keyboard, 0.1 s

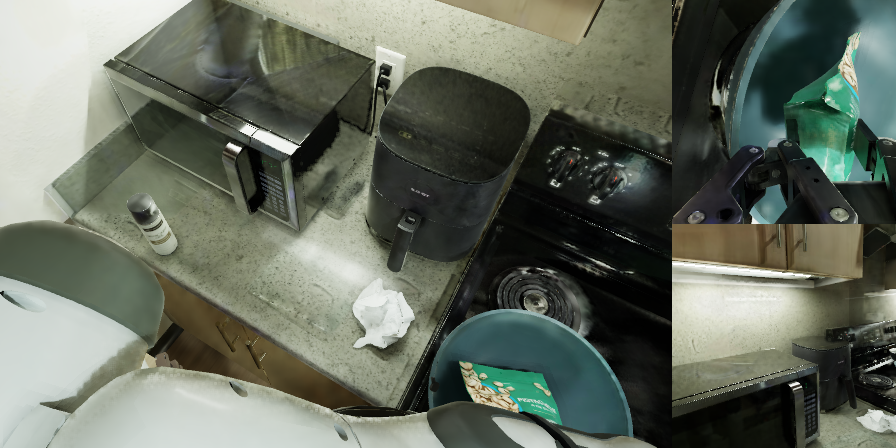R 255 673 58, 7 82 57, 10 -57 81, 43. Camera 900, 0 84 54, 100 0 0

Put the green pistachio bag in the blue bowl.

> f3 k1 x37
